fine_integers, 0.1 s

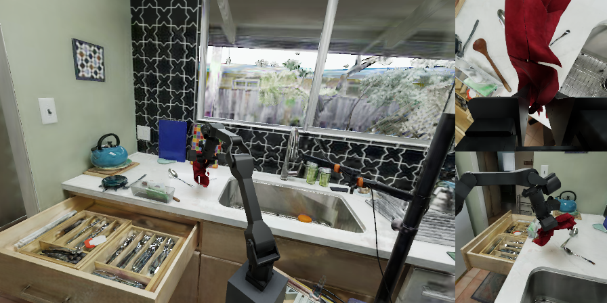R 489 -219 175, 42 -14 -90, -56 -82 -14, 15. Camera -194 474 554, 58 -76 -28, -77 -63 9
48889,-21866,17487,29077,-9532,7056,1455

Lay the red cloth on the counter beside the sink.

47354,-22351,15757,28669,-12022,5809,1112
